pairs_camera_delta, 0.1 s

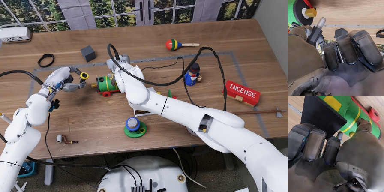R -129 -77 960, -1 49 87, 5 87 -49, 44, tips -49 -142 228, -46 -198 228, -17 -148 123, 4 -150 118, 19 -160 112. L -255 -65 919, 50 18 85, -46 -78 43, 13, tips -64 149 220, -66 173 222, -34 144 125, -13 145 122, 3 153 113. Camera 879, 0 -50 -86

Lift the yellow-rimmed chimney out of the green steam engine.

R: position x=+5 y=+3 z=+5 rotation rx=-0.6 ry=+0.7 rz=+0.1 grip=-1 thumb thumb_x=+0 thumb_y=+0 thumb_z=+0 index index_x=+0 index_y=+0 index_z=+0 | L: position x=-42 y=+27 z=+12 rotation rx=-6.5 ry=-11.8 rz=+8.6 grip=-13 thumb thumb_x=+0 thumb_y=+0 thumb_z=+0 index index_x=+0 index_y=+0 index_z=+0 little little_x=+0 little_y=+0 little_z=+0
